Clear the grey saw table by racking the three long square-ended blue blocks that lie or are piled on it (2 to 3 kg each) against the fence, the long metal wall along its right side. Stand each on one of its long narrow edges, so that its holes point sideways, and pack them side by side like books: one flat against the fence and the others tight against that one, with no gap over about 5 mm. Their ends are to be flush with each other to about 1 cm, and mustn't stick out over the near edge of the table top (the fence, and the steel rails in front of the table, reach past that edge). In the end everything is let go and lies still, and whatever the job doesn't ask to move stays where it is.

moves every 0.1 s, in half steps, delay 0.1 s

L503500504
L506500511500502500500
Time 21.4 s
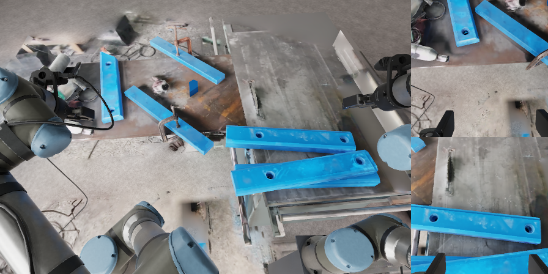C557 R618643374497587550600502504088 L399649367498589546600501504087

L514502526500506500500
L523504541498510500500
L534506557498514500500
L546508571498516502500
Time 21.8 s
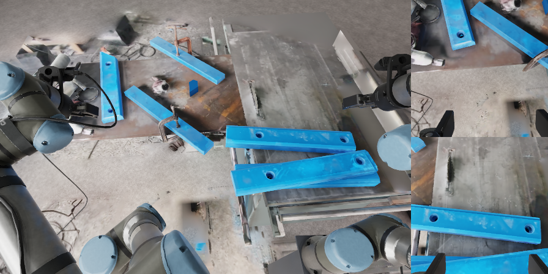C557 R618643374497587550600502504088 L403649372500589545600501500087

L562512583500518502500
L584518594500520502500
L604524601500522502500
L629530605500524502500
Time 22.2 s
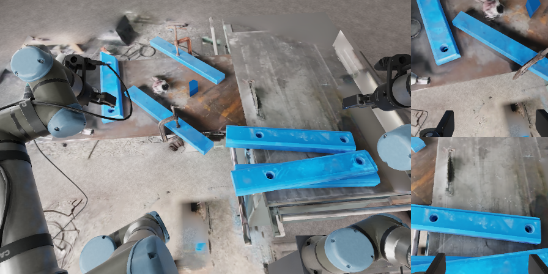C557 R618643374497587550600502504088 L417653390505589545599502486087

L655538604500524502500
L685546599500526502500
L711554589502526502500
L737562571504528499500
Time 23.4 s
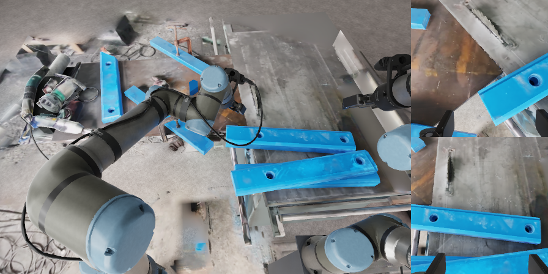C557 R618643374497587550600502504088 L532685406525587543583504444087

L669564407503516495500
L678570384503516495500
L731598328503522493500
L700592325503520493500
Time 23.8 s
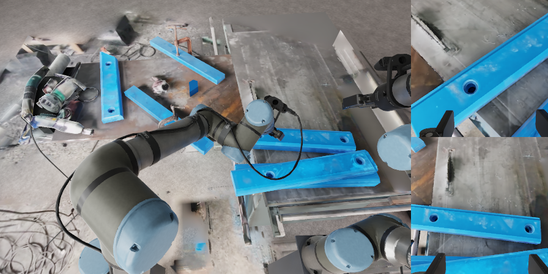C557 R618643374497587550600502504088 L573701381533585541575503434087

L670586324503520493500
L641578333503518495500
L611568350501514496500
L585554375501510496500
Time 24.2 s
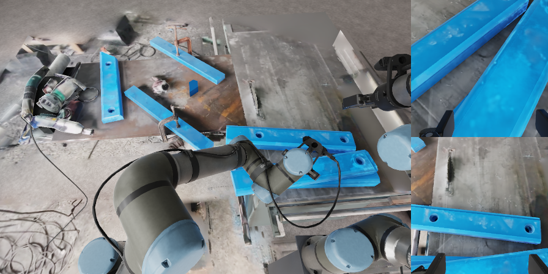C557 R618643374497587550600502504088 L598714354540583539568501426087

L559540405499508496500
L535524442500506498500
L516512475
L505504493
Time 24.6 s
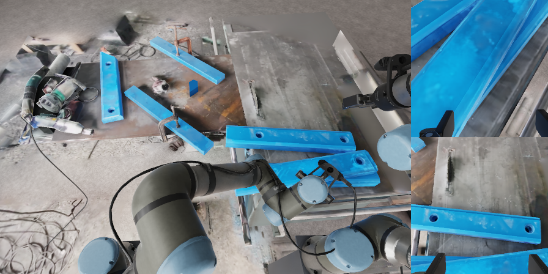C557 R618643374497587550600502504088 L608721338544582537564500423087

hold
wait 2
R495516509496500501500
R487560534488502500500
R476624565475504498500
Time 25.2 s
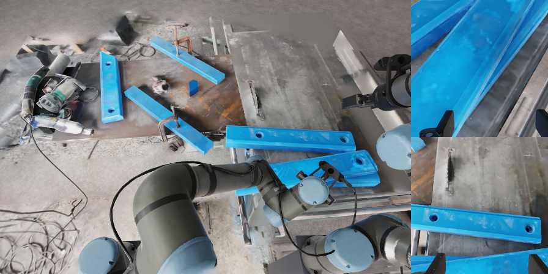C557 R617645375496587549600502504088 L608721338544582537564500423087

R471688582463506498500
R472734576455508497500
R481760556451510500500
R490760528453510500500
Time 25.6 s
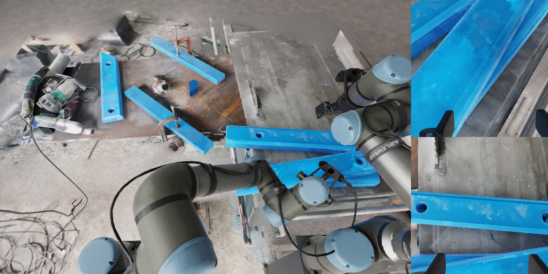C557 R612685389500597524600501499088 L608721338544582536564500423087

R500738502458510501500
R506690485465508500500
R505622483478506500500
R503554491490502500500
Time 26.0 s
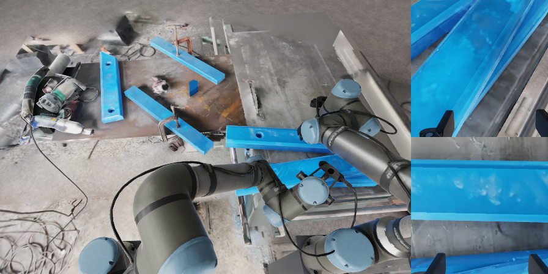C557 R612719389500600503600500494088 L608721338544582536564500423087

R500512498
hold
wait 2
R500512502
R500524502
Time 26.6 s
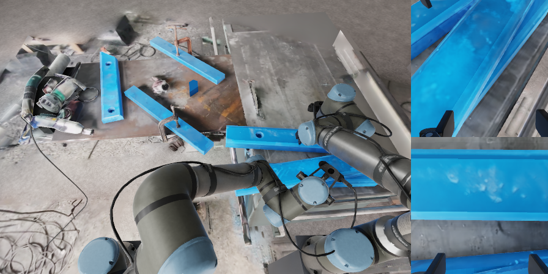C557 R613724388500600500600500493088 L608721338544582536564500423087

R500534502
R500534502
R502532502
R502532502
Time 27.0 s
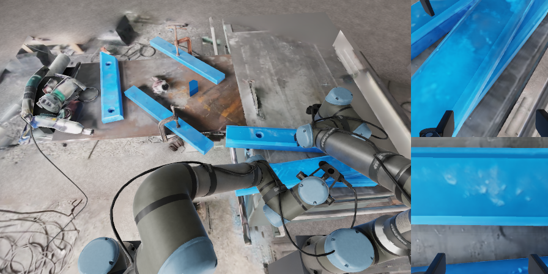C557 R613729389500600500600500493088 L608721338544582536564500423087

R502532502
R502534502
R502534502
R502532502
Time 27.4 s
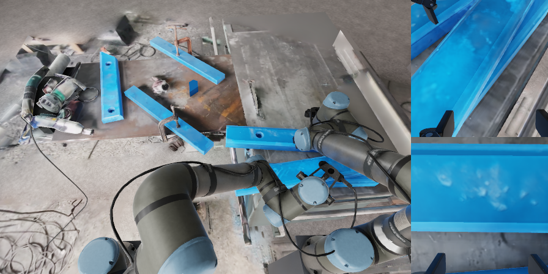C557 R613734389500600500600500493088 L608721338544582536564500423087

R500532500
R500532500
R500534498
R500534502
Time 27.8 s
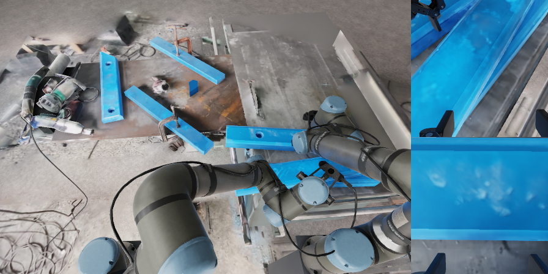C557 R613740389500600500600500493088 L608721338544582536564500423087

R501534504
R501522504
R502512510
R503502518
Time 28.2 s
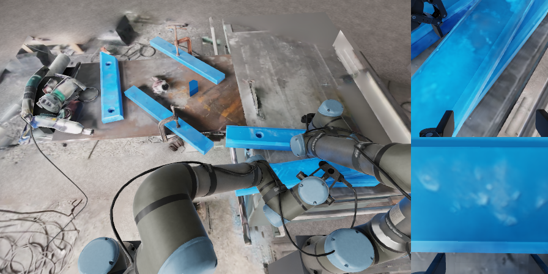C557 R613745390500600500600500493088 L608721338544582536564500423087

R504502526500496500500
R507500527500490500500
R509500531500486500500
R509500531500486500500
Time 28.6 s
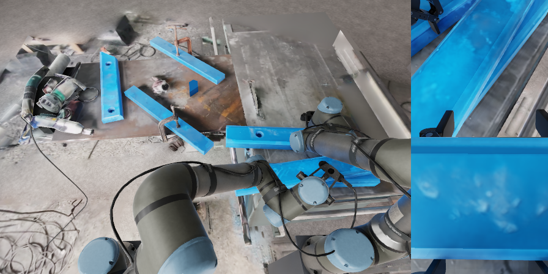C557 R614745394500600500600500497088 L608721338544582536564500423087

R509500529500486500500
R507500529500486500500
R507500531500484500500
R507500531500486500500
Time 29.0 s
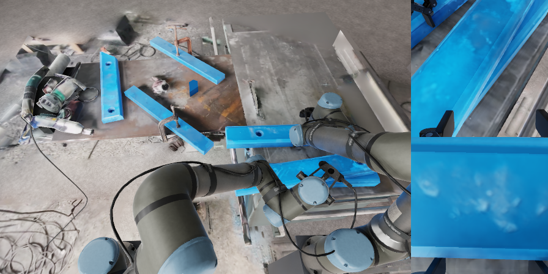C557 R615745399500600499600500506088 L608721338544582536564500423087

R507500531502486500500
R505500530502486500500
R503500532500484500500
R503498532500486500500
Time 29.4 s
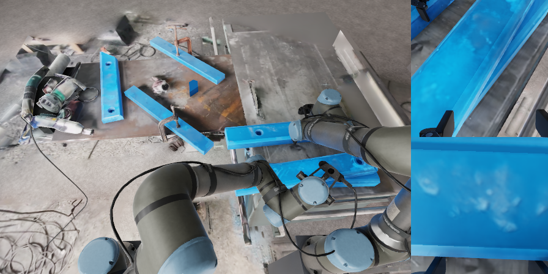C557 R616745405500600500599500516088 L608721338544582536564500423087

R503500532500486500500
R503500530500486500500
R501500532500484500500
R501500530500486500500
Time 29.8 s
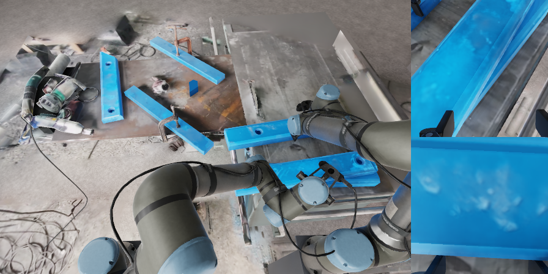C557 R617745410500600499597500524088 L608721338544582536564500423087

R504496510502490500500
R506492489
R507482479
R504474485
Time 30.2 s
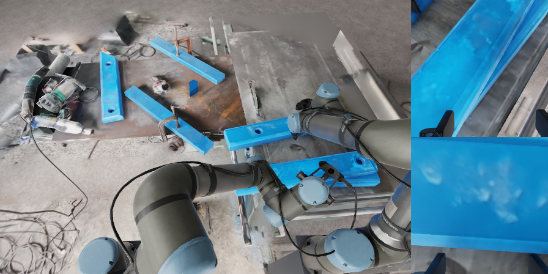C557 R617745411500600500596500529088 L608721338544582536564500423087

R505468491
R505468491
R505470491
R501470494
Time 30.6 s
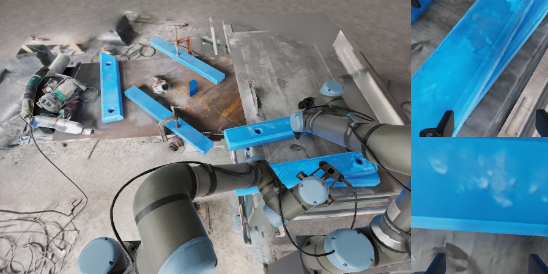C557 R618739409500600500596500529088 L608721338544582536564500423087

R501468496
R501466496
R503466495
R503466495
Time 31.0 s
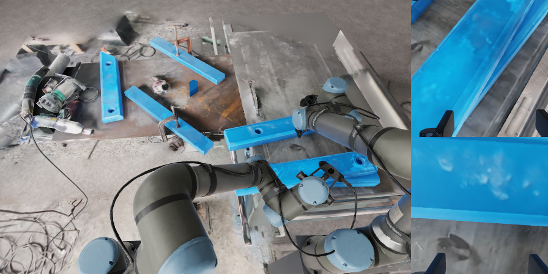C557 R618734408500600500596500529088 L608721338544582536564500423087

R503466495
R501466496
R501466496
R501466496
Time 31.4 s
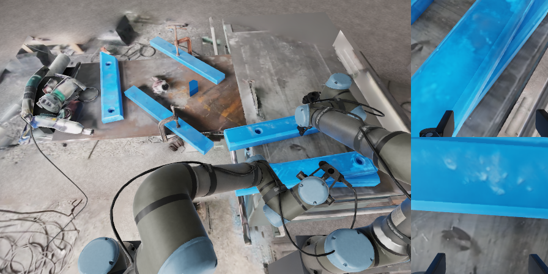C557 R619727407500600500596500529088 L608721338544582536564500423087

R503466495
R503466495
R503466495
R502478498
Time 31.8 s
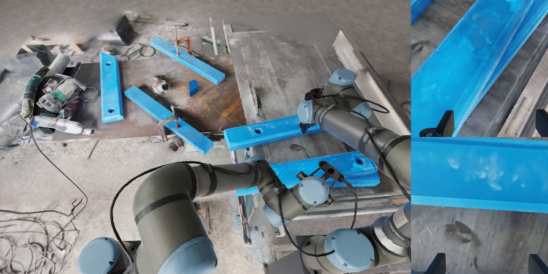C557 R619722406500600500596500529088 L608721338544582536564500423087

R500490500
R500500500
hold
R500502498498498500500
R497506494492492499500
R492514491486484500500
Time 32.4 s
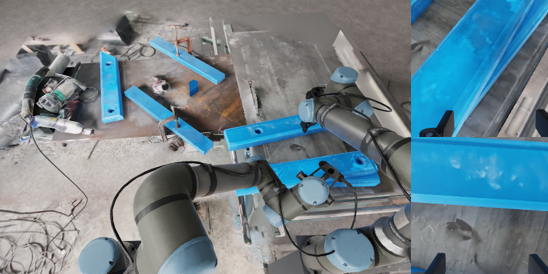C557 R619721406500600499595500530088 L608721338544582536564500423087

R486522486478474500500
R480526479470464501500
R477528473464456504500
R476528467459452507500
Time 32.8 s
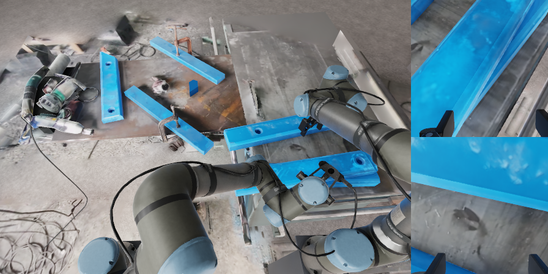C557 R617724402501599484589506546088 L608721338544582536564500423087

R473528462453448510500
R473522458449446512500
R472516456446446519500
R472508454443446524500
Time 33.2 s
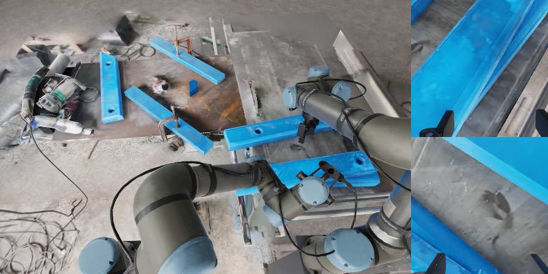C557 R612729395505590457569529567088 L608721338544582536564500423087

R472502454441448526500
R472494456442452530500
R475488459442458532500
R474480466443462534500
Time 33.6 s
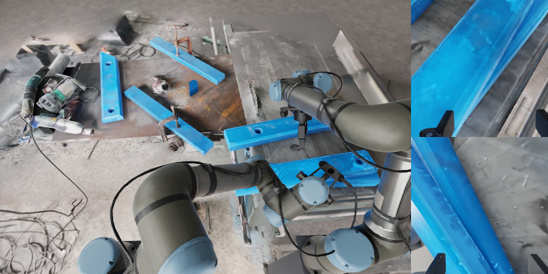C557 R607728387509570429538563567088 L608721338544582536564500423087

R477476469446466531500
R476474476450472530500
R478474479454478528500
R481474485459484525500
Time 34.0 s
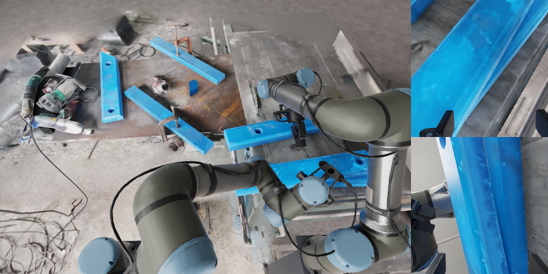C557 R603724382514545412511588547088 L608721338544582536564500423087

R484478490467488522500
R489484494476492516500
R491490497486496510500
R496496499492498503500
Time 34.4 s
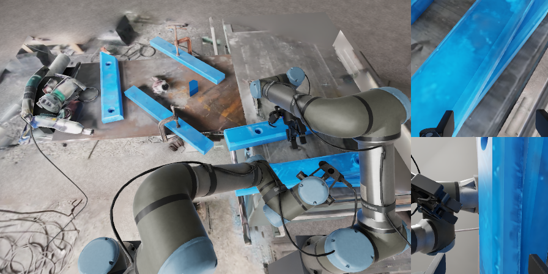C557 R601720380516528405496596528088 L608721338544582536564500423087

hold
hold
hold
hold
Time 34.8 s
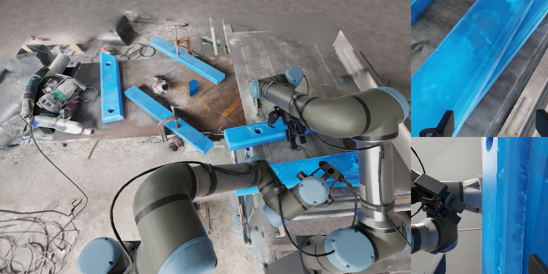C557 R600719380516527405495596527088 L608721338544582536564500423087

R501512494 L500500500500500500460
R502522488 L500500500500500500460
R503530483 L500500500500500500460
R502520488 L500500500500500500460
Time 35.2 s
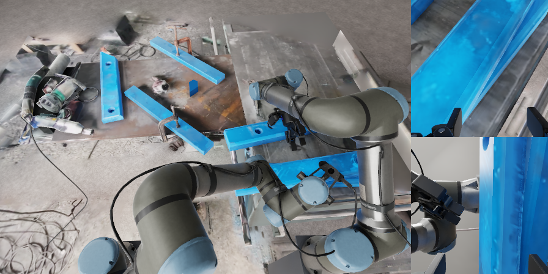C557 R601722379517527405495596527088 L608721338544582536564500423066

R502520488 L500500500500500500460
R502524488 L500500500500500500460
R501530484 L500500500500500500461
R500522488 L500500500500500500476
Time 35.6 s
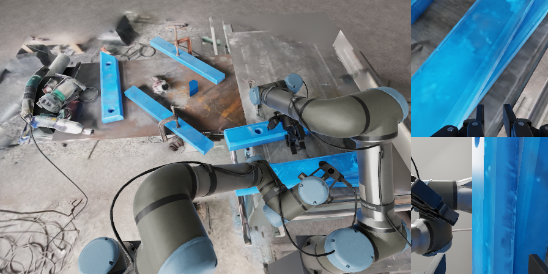C557 R601726376517527405495596527088 L608721338544582536564500423017

R502514486 L500512502500500500491
R502508486 L503524504
R503508481 L503532504
R501506484 L501534504
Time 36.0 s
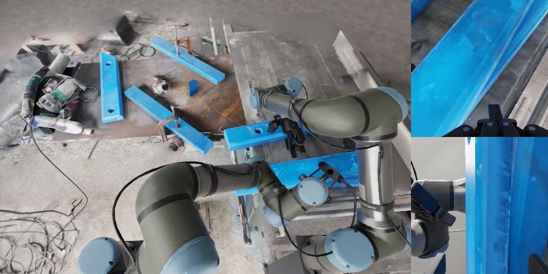C557 R601729374517527405496596526088 L608723338544582536564500423000

R503506483 L499532504
R502504488 L498530511
R500500500 L500500500
R500500500 L500500500
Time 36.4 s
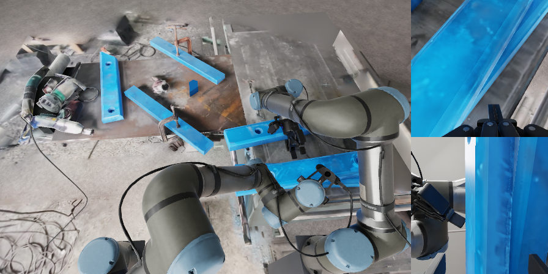C557 R602729372516527405495596527088 L608728339544582536564500423000

R499498506 L501496496
hold
hold
hold
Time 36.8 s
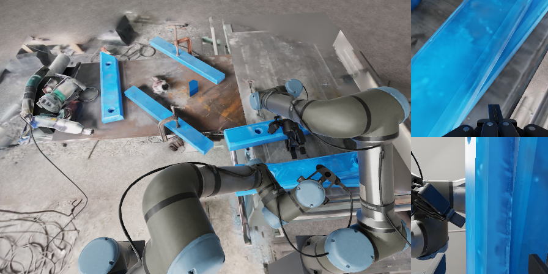C557 R601729373517527405496596527088 L609728338544582536564500423000

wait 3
R500502500508500501500 L497508507
R500502500515500504500 L496518511
R499502496517502503500 L495522519
R501502494512502502500 L495522519
R502504489 L496512513
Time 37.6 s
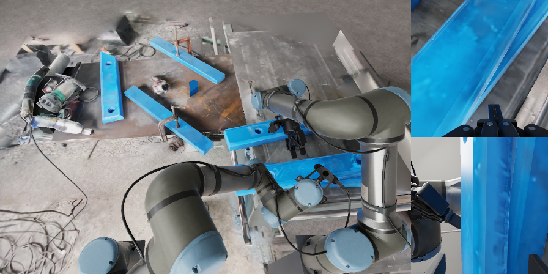C557 R602730372516534407494594534088 L608731341544582537564500423000

R502506488 L497506505
R500504490 L497502509
R499502496 L495502517
R500498500 L494500525
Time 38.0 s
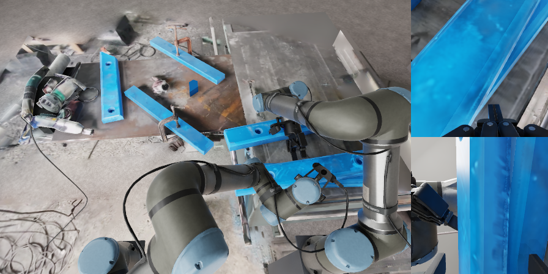C557 R602731370515536408495593535088 L608732343544582537564500423000

L496500525
L494500527
L494502527
L495502519
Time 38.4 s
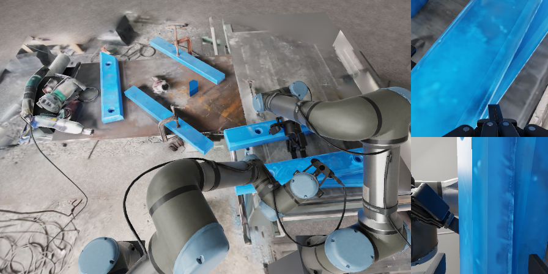C557 R602731370515536408495593535088 L607731346544582536564500423000

L495504517
L495504517
L493504519
L493504519
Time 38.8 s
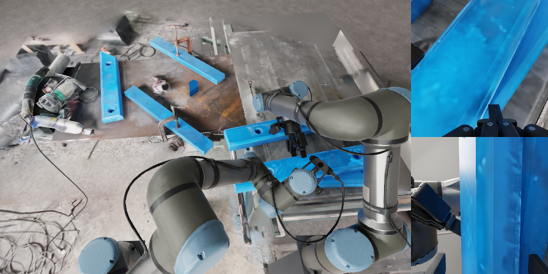C557 R602731371515536408495593536088 L607731349544582536564500423000

L495502517
L495502517
L494504515
L494504513
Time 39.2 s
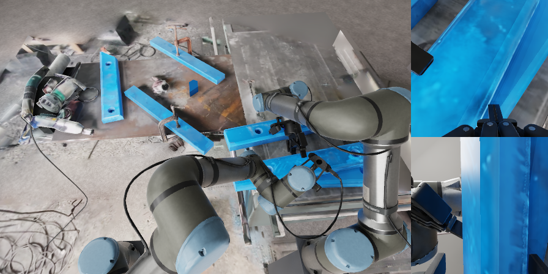C557 R602731370515536408495593536088 L606731352544582536564500423000

L494504513
L496504513
L496504511
L496504511
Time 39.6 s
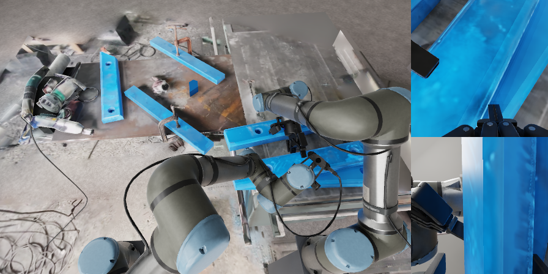C557 R602731370515536408495593536088 L606731353544582536564500423000

L495504509
L495502509
L495502509
L495502509
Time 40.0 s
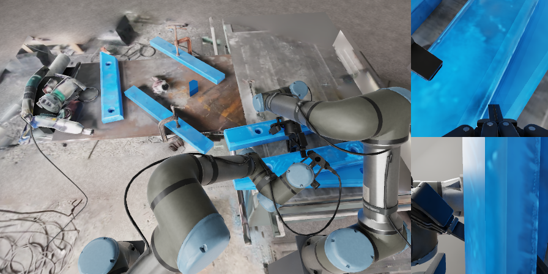C557 R602731370515536408495593536088 L606731354544582536564500423000

L496504511
L495504509
L495504509
L495502509
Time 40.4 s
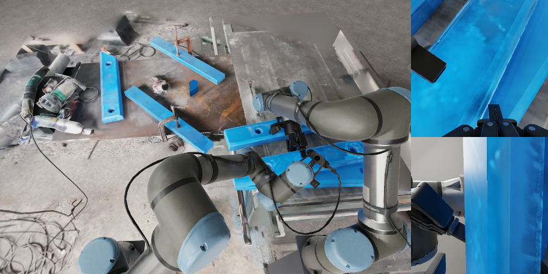C557 R602731370515536408495593536088 L606731355544582536564500423000

L495502509
L495504509
L495504509
L495504509
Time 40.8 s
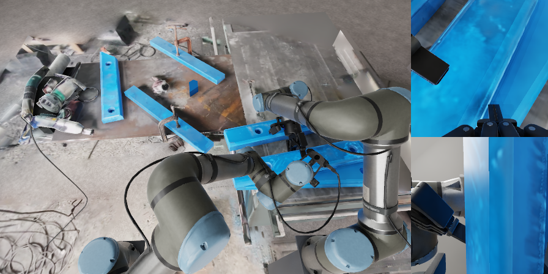C557 R602731371515536408495593536088 L606731356544582536564500423000

L495504507
L497504505
L497504505
L497504505
L495504505
L495504505
L495504505
L495504505
L495504505
L495504505
L495504505
L495504505
R500498500498494500460 L497502494
R500496500498488500460 L499500484
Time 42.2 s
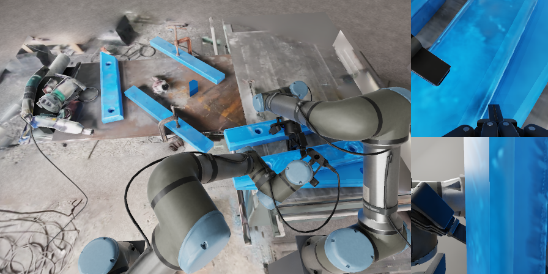C557 R602731371516536408494593536088 L606731357544582536564500423000

R500492500500490500460 L502498473
R500492498500496500460 L502494473
R500490500500498500460 L502492475
R500486498500498500460 L502490473
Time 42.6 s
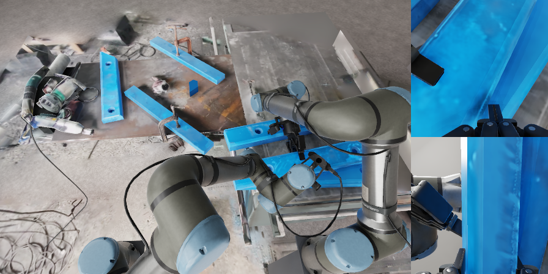C557 R602730371519536409493593535047 L606731352544582536564500423000

R500490502500500500460 L503488471
R500488502500500500460 L503488471
R498484502500500500460 L503488471
R498482502500500500460 L503488469
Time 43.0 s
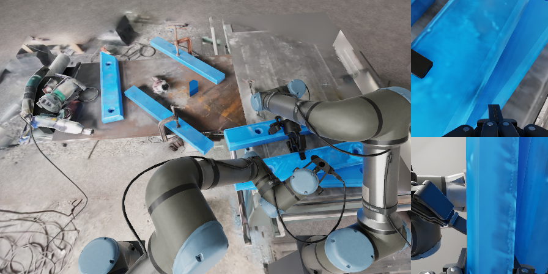C557 R602728370520535408493594534042 L607730348544582537564500423000

R498478502502500500460 L503486469
R500470502500500500460 L503486471
R500466502500500500460 L503488471
R500464502 L503488471
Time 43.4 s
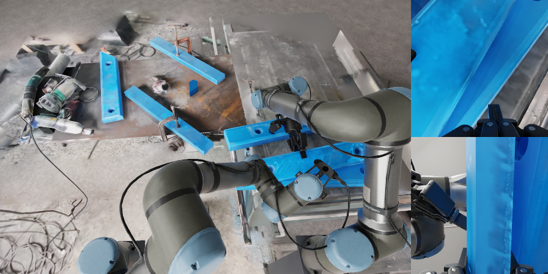C557 R602723371519535409493594535041 L608728342544582537564500423000

R498468502506500501490 L503488469
R499468504511500502490 L503486471
R497472509521500505490 L501492480
R498476512527498506490 L500494490
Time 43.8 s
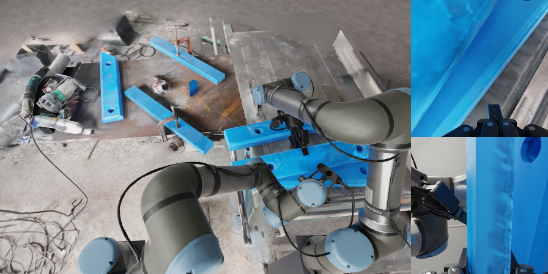C557 R602718372519541411491591540041 L609726337544582536564500423000

R497478517538498508490 L500496498
R497478517540500508490 L500496498
R495478517540500510490 L500496498
R495478519540500508490 L500496498
